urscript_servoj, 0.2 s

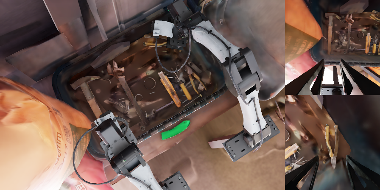R joints 2 130 99 -44 -13 -52, 489 -146 801, 24 23 -94, 81 -58 6, 69. L joints 5 68 62 -61 1 5, 265 223 960, 39 2 -92, 1 -100 -2, 40. Camera 164 174 2222, 13 -8 -99, -52 -85 0
servoj([0.0308, 2.2761, 1.7306, -0.7740, -0.2204, -0.8990]) # right
rq_move(76) # right
servoj([0.0934, 1.1894, 1.0777, -1.0621, 0.0157, 0.0833]) # left
rq_move(151) # left

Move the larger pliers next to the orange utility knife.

servoj([0.0275, 2.3001, 1.7283, -0.7717, -0.2390, -0.9181]) # right
rq_move(74) # right
servoj([0.1011, 1.1787, 1.0678, -1.0435, 0.0370, 0.0914]) # left
rq_move(149) # left
